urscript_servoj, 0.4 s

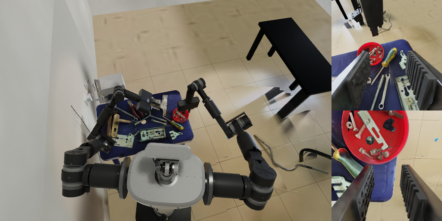R joints -34 90 48 -67 36 110 20, 557 -117 121, 0 -1 -100, 35 -94 1, 27. L joints -120 -87 122 -110 -61 88 33, 504 86 248, 0 -82 -57, -100 0 0, 37. Camera -171 3 1401, 49 2 -87, 7 -100 2
servoj([-0.5983, 1.5657, 0.8434, -1.1678, 0.6236, 1.9264, 0.3520]) # right
rq_move(170) # right
servoj([-2.0997, -1.5148, 2.1277, -1.9153, -1.0622, 1.5352, 0.5711]) # left
rq_move(138) # left

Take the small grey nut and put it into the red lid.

halt
